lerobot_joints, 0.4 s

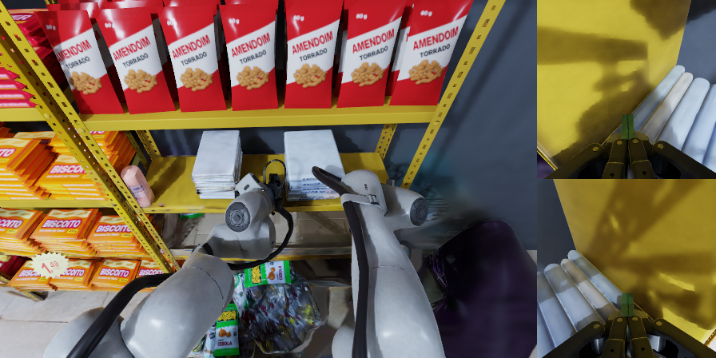R joints -33 -34 26 -150 81 148 22, 524 -324 20, 76 25 -60, -63 5 -78, 0. L joints 46 -18 -88 -130 -42 181 -83, 537 -114 21, 71 -38 -59, 62 -5 78, 0. Camera -62 -47 752, 66 -3 -75, -8 -100 -3
{"right_j1.pos": -32.7, "right_j2.pos": -34.0, "right_j3.pos": 26.2, "right_j4.pos": -149.6, "right_j5.pos": 80.7, "right_j6.pos": 148.1, "right_j7.pos": 21.7, "right_grip.pos": 0, "left_j1.pos": 45.6, "left_j2.pos": -17.9, "left_j3.pos": -87.8, "left_j4.pos": -129.7, "left_j5.pos": -42.1, "left_j6.pos": 180.6, "left_j7.pos": -83.0, "left_grip.pos": 0}

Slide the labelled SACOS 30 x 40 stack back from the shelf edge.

{"right_j1.pos": -32.7, "right_j2.pos": -35.3, "right_j3.pos": 27.9, "right_j4.pos": -150.3, "right_j5.pos": 81.8, "right_j6.pos": 151.1, "right_j7.pos": 22.3, "right_grip.pos": 0, "left_j1.pos": 46.0, "left_j2.pos": -23.0, "left_j3.pos": -87.3, "left_j4.pos": -129.2, "left_j5.pos": -42.5, "left_j6.pos": 178.4, "left_j7.pos": -85.8, "left_grip.pos": 0}
